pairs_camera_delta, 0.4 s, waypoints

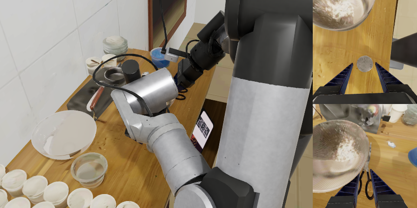R 42 -48 1018, -65 54 53, 8 -65 76, 33. L -4 111 826, 9 42 90, 98 13 -16, 73. Camera 636, 0 -76 -65

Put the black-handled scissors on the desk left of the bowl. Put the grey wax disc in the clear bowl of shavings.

R: position x=-2 y=+0 z=+0 rotation rx=+0.0 ry=-0.3 rz=+0.3 grip=-1 | L: position x=+0 y=+0 z=+0 rotation rx=+0.0 ry=+0.1 rz=+0.0 grip=-1
